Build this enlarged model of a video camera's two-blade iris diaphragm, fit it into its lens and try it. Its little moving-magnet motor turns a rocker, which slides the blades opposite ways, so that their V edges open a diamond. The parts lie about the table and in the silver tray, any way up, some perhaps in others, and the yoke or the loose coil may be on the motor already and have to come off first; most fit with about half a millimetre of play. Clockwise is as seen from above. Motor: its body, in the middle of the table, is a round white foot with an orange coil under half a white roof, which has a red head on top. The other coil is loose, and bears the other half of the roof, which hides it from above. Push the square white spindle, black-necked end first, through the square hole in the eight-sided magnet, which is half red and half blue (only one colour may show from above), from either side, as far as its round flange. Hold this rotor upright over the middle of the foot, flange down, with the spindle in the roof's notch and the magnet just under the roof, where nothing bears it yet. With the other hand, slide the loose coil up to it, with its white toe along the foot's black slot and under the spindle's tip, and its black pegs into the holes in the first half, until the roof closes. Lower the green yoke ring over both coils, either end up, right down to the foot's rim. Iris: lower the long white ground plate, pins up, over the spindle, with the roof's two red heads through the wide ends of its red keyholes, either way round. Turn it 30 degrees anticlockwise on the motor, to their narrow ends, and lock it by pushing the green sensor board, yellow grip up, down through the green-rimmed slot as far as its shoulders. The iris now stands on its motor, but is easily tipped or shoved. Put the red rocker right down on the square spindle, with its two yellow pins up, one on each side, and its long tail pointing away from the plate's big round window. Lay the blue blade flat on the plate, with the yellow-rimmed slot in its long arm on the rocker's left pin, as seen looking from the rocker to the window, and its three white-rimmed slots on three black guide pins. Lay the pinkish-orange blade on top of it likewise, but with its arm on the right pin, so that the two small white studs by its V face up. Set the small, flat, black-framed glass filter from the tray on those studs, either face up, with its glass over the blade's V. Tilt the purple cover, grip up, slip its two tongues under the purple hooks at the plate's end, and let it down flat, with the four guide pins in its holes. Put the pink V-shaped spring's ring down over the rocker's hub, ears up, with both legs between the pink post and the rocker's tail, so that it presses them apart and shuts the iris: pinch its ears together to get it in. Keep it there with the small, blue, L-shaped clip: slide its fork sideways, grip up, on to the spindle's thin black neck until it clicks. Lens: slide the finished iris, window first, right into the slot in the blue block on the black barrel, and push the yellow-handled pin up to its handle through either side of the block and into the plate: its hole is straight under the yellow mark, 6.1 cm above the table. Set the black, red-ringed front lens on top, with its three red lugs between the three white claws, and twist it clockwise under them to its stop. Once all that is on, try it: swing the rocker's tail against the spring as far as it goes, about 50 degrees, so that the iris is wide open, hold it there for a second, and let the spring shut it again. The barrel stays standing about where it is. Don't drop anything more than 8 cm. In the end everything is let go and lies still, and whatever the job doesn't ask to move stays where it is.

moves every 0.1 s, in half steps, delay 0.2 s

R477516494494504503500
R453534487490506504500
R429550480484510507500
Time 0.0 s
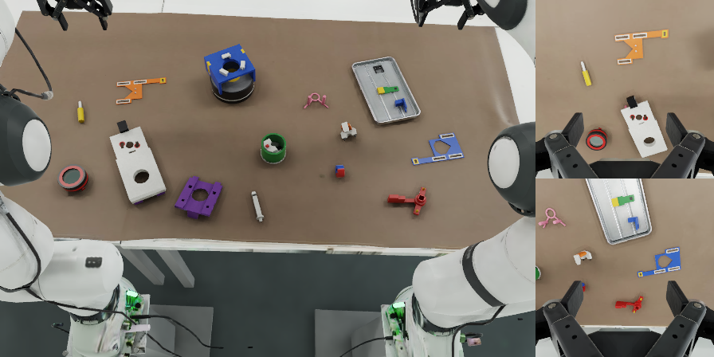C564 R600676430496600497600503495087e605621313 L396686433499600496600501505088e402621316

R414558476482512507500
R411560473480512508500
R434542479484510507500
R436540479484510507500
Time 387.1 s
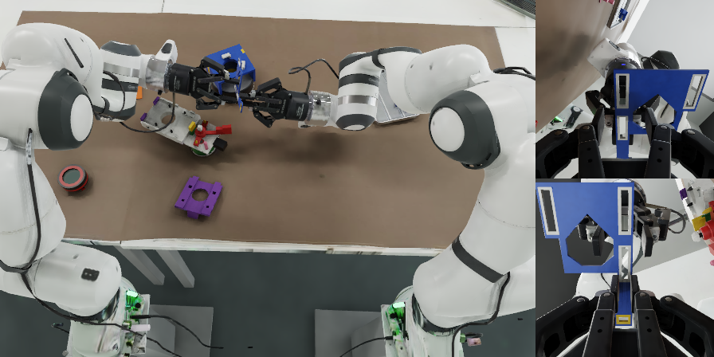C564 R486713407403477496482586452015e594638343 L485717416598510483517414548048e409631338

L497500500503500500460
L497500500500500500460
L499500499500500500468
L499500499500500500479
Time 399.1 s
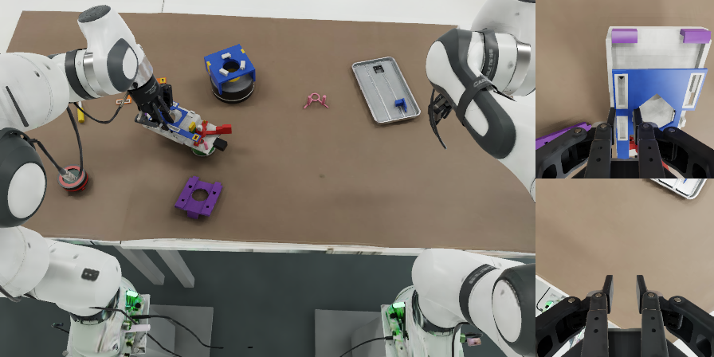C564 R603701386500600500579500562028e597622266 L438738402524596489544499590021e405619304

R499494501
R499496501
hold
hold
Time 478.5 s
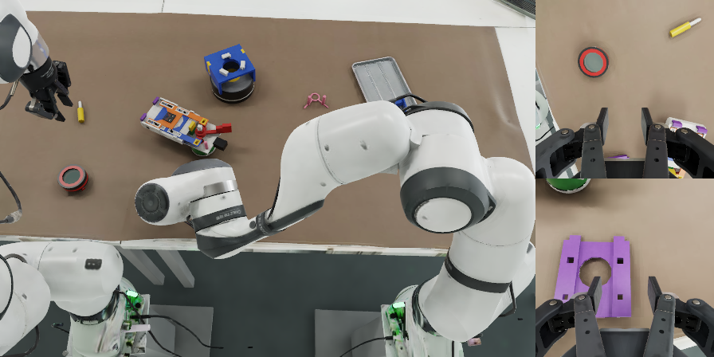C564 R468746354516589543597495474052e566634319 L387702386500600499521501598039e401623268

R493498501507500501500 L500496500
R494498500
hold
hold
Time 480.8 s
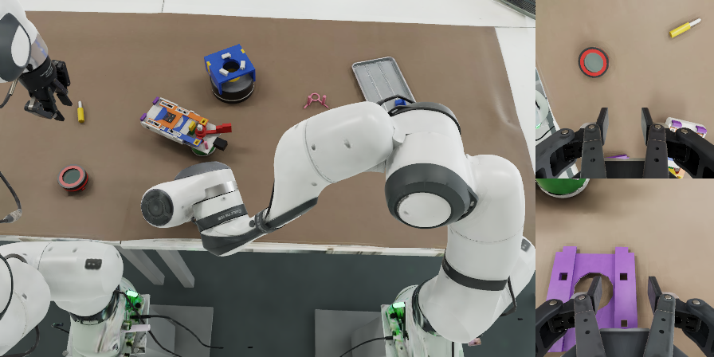C564 R469754360517587547596495474052e562638322 L387701386500600499520501598039e401623268

hold
hold
hold
R503502500499500504460
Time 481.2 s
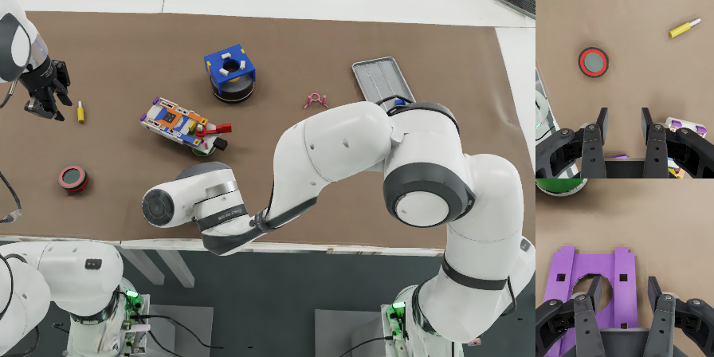C564 R469755360517587547596495474052e562639323 L387701386500600499520501598039e401623268

R506502500500500503460
R507500499500500500460
R507498499500500500465
R507498499500500500474
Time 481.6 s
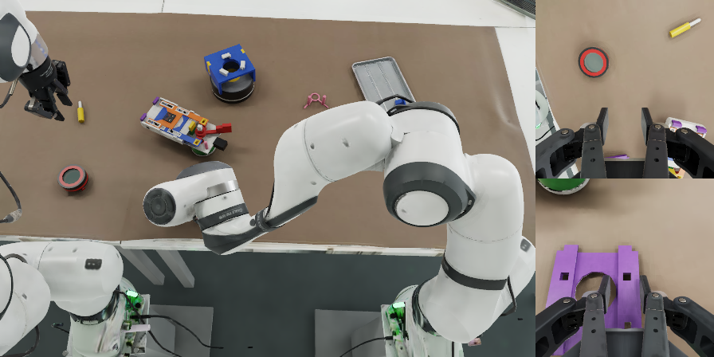C564 R468756360515587546597497474030e562639323 L387701386500600499520501598039e401623268

R507498499500500500474
R507498499500500500474
R507498499
R507498499
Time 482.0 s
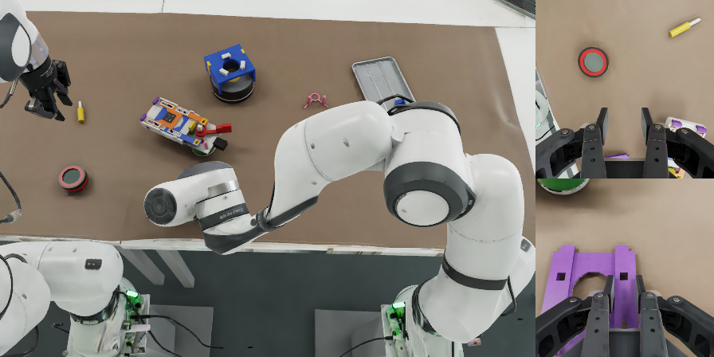C564 R468756360515587546597497474026e562638323 L387701386500600499521501598039e401623268

R504498499
hold
hold
hold
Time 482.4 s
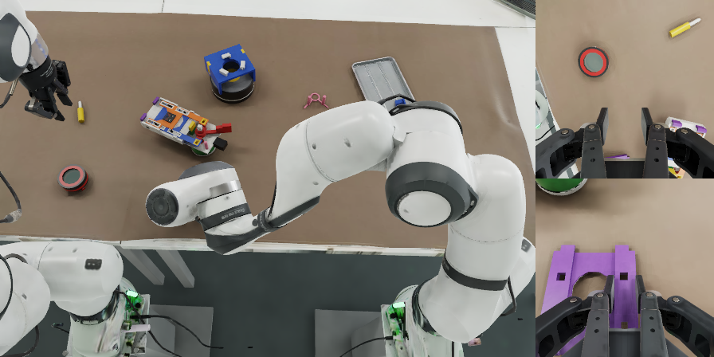C564 R469756360515587546597497474026e563638323 L387701386500600499521501598039e401623268

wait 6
R499480499 L500500500501500501513
R499460499 L501498501501500501513
R501432501499500501490 L501498501501500501512
R506408506497502503490
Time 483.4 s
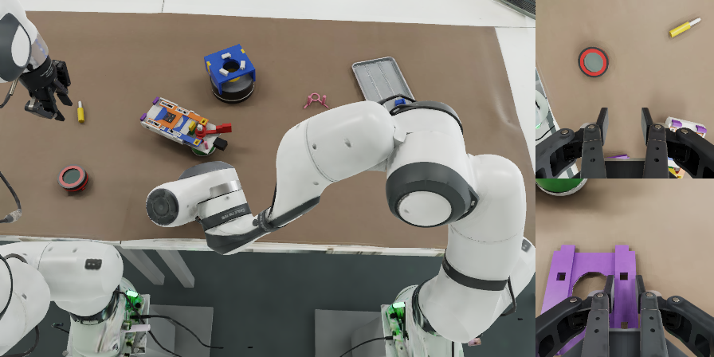C564 R469755360515587546597497474026e563637322 L387701386500600499521501598045e401623268

R510420507
R516424510493506513490
R518434510487512524490
R520438514482516535490
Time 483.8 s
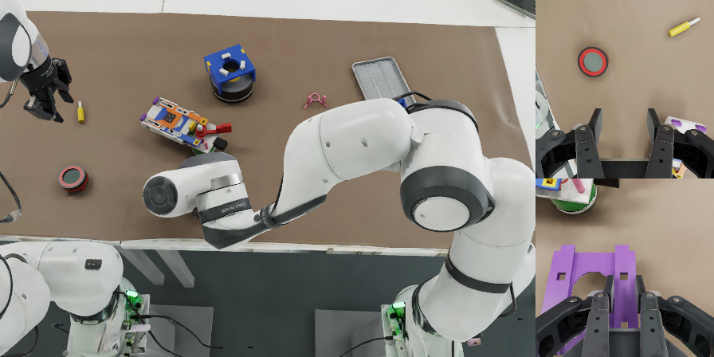C564 R468745361512588546596501471025e567633319 L387701386500600499521501598052e401623268

R524434521480518540490
R525432526480518540490
R527430524480520540490
R525432526479520538490
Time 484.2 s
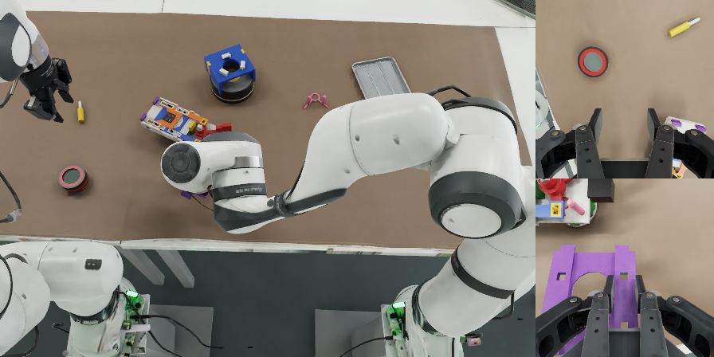C564 R470736364500593536591515460025e576627315 L387701386500600499521501598052e401623268

R527436527479520538490
R527438533476520538490
R527442535476520538490
R527446541474520537490 L524506507500496494500
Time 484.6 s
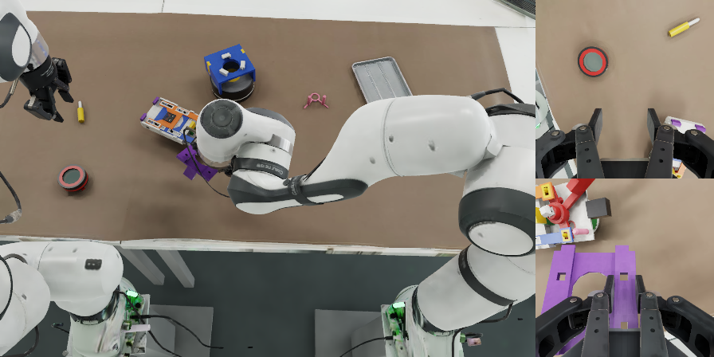C564 R473727368485596525580527446025e584622308 L387701387500600500521500598052e401623268

R527448544476520535490 L548510514499492490500
R524456544477516531490 L576514523499488484500
R521462541479514530490 L597518530499486479500
R517468537480512525490 L600520533497486477500
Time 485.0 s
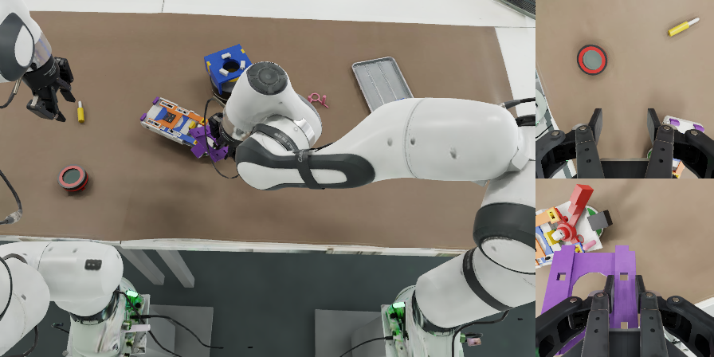C564 R478721374469594513566531431025e589620302 L390701387500600500518500598052e401623268

R514474534480510523490 L600524536494486477500
R514478534479510521490 L600524538493484476500
R514480531477508523490 L600522541493484476500
R514482531474508523490 L603518544493484476500
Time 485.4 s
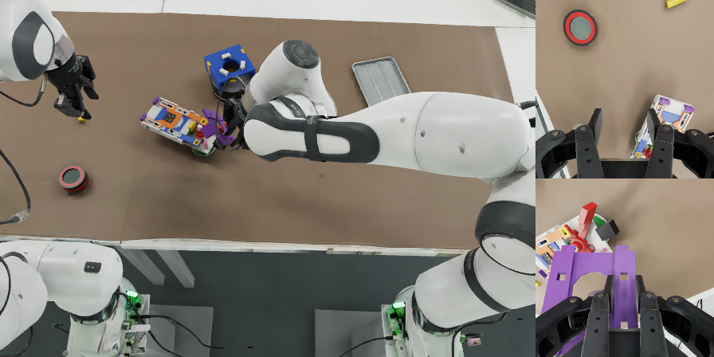C564 R482718381458591506554530421025e591620301 L403702390508600500512499599052e400622270

R513484533474506523490 L605516546493484476500
R508484534474506523490 L605514546492484475500
R503488534472504523490 L603514547492484475500
R497492537470504524490 L603516547492484475500
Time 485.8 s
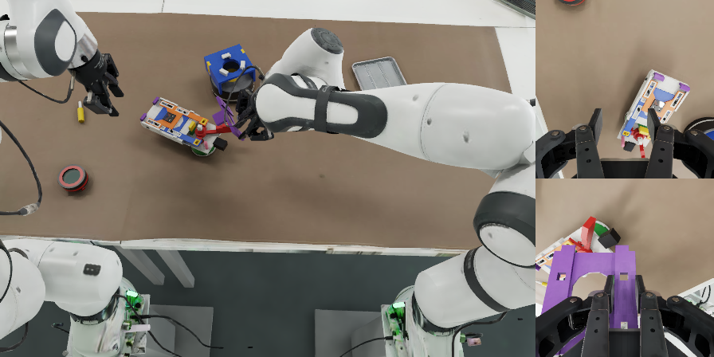C564 R487718386450587499544524413025e592620303 L417704394516599500504500600052e400621275

R493496541470504524490 L602516546492484475500
R490504544469504525490 L603516547490484476500
R489508545469504525490 L603516547490484476500
R486512545469502525490 L603516547490484476500
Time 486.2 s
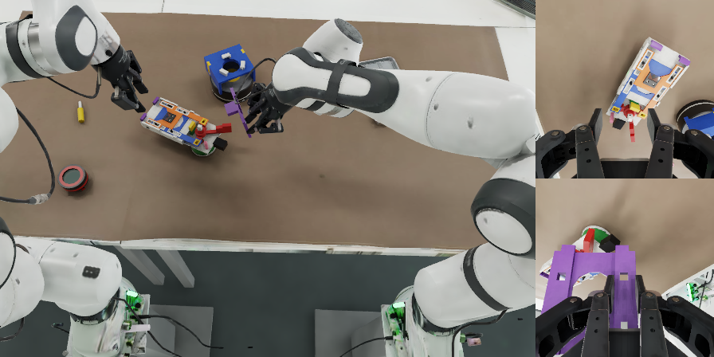C564 R492718390443582491535514407025e593620306 L431706398525597499497502600052e401619281

R484514544469502525490 L603518547490484476500
R483516542467502527490 L605518548490484476500
R483518542469502525490 L603518547490484476500
R484520541469502525490 L603520547489484477500
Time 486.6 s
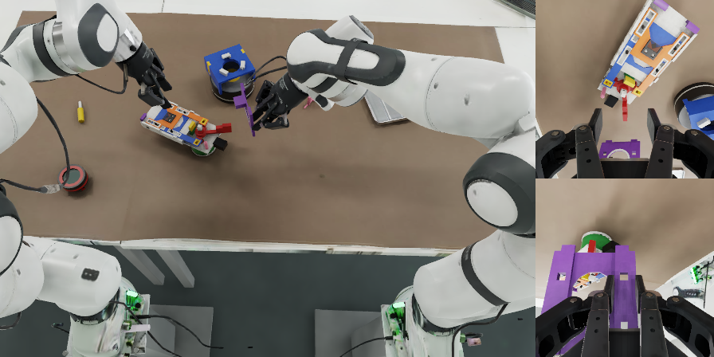C564 R495722394436575482528502404025e593622314 L446708402534594498491505599052e402618288

R483522540469502525490 L603520547487484476500
R482524538469502525490 L602522548487484476500
R482530535472500523490 L602524548487484476500
R480536534476500521490 L602528548489484477500
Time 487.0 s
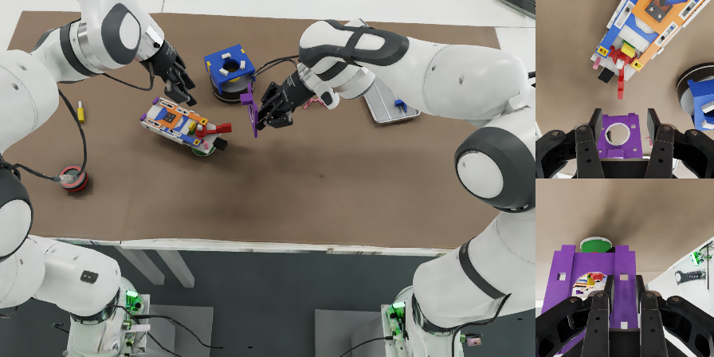C564 R497727397430567474524487404025e594625323 L460710406542591497485510598052e404618295

R479536532480500520490 L595528547489486477500
R476522527486498517490 L568522540492488483500
R476518524493496516490 L556522534492490483500
R474514523497496514490 L549520533493488484500
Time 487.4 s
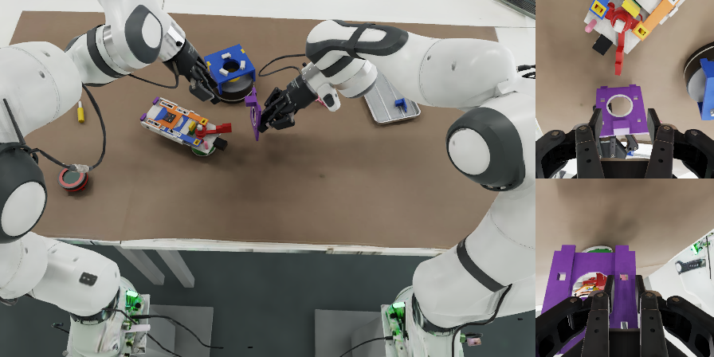C564 R498734399426560468522476405025e595629332 L473713409549587496480516597052e407619303

R477514520501496513490 L548520531493490484500
R477514520501496513490 L545520528492490486500
R479510521503496511490 L535518527493492487500
R479504521504496513490 L530518527494492489500
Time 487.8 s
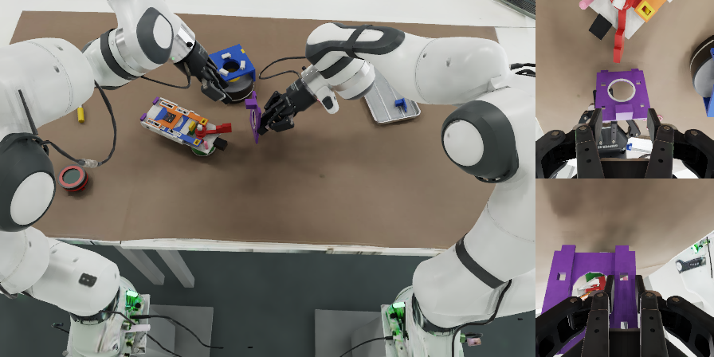C564 R498737400426558466522473406025e595632335 L479715411553585495478519596052e408619307

R477500523504496513490 L527518527494492489500
R477498523504496513490 L527520524494492489500
R477496523503498511490 L528520523494492489500
R479496521503498511490 L528522523496492490500
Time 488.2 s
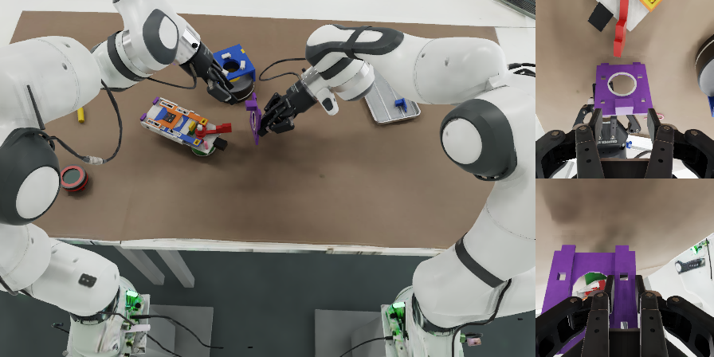C564 R498738400426557466522473406025e595633336 L482716412555583495478521595052e409620309

R480500517503498508490 L525520523496492490500
R486502511501496507490 L520516523496492490500
R490502504 L514512523497494492500
R494498500 L511510523497494492500
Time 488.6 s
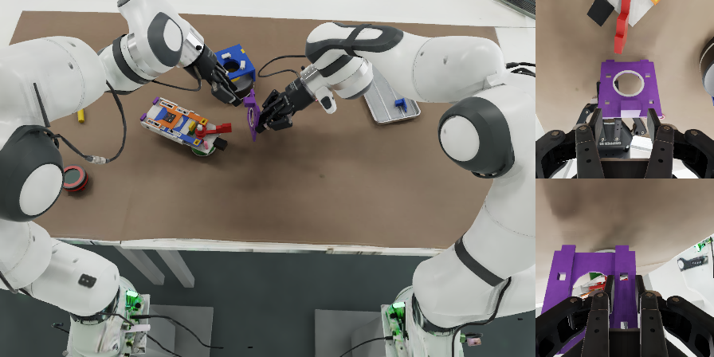C564 R496738402423555467524476406025e594634338 L485718412556583494477522595052e410620311

R499496496 L511508523497494492500
R501494496 L511508523497494492500
R503494494 L508510520499496493500
R504496496 L504508516
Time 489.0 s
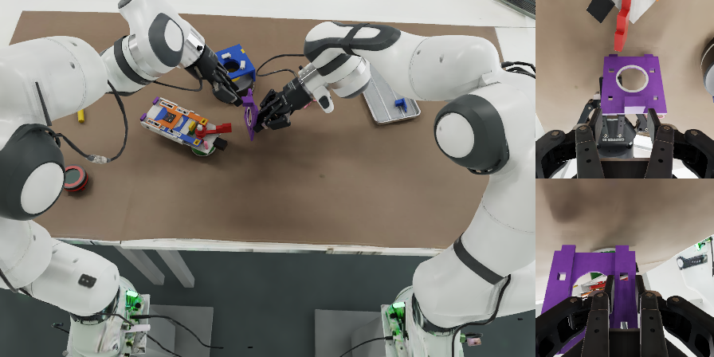C564 R495739403423553465525476406025e594635340 L486718412557582495475523594052e410620311

R504496496 L500504508
R504496496 L497500506
R504496496 L494496500
R504496496 L493496499
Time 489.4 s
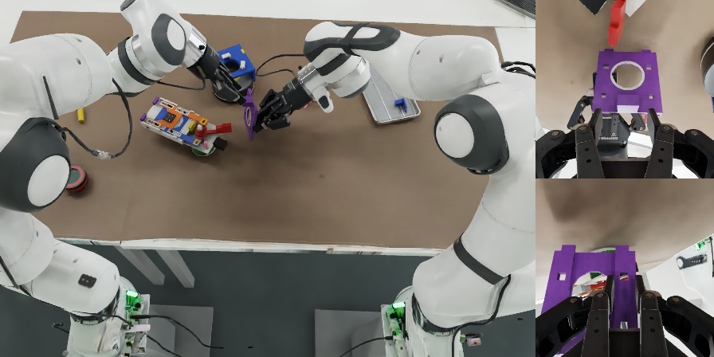C564 R495739403423553465526476406025e594635340 L487720414559580495474525593052e411621314

R504496496 L494496497
R504498496 L496498496
R504500496 L497498494
R504502493 L497498494
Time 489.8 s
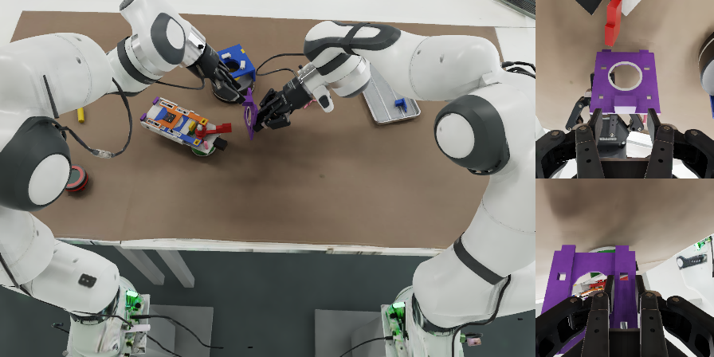C564 R495738403423554465526476406025e594635340 L487720415559580495475524594052e411621314

R503504494 L497498494
R503504494 L497498494
R501502499 L497498494
L497498494
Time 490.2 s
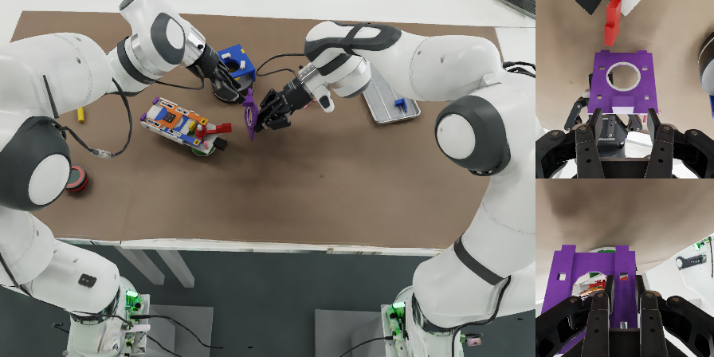C564 R495738403423554465526476406025e594635339 L487720415559580495475524594052e411621314

L497498494
L497498494
L497500494
L497500494
L499500496
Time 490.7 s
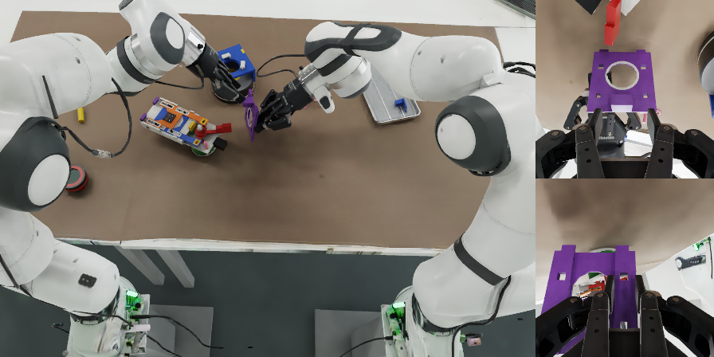C564 R495738402423554465526476406025e594635339 L487720415560580495475524594052e411621314

hold
hold
hold
hold
